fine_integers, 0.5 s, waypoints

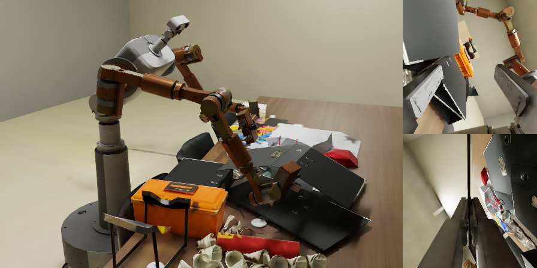R 930 -242 211, 38 92 -8, -37 7 -93, 2. L 639 150 211, -4 -100 -1, -38 1 93, 50. Base. Camera 1020 -1721 902, -28 90 -34, 95 30 0
93027,-24180,21098,-15286,6202,-106,181,63873,15005,21053,15468,-3351,2730,5002,0,0,0

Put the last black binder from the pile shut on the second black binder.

90547,-23561,21884,-15384,5678,99,0,63874,15005,21057,15466,-3352,2737,5008,-1,1,3
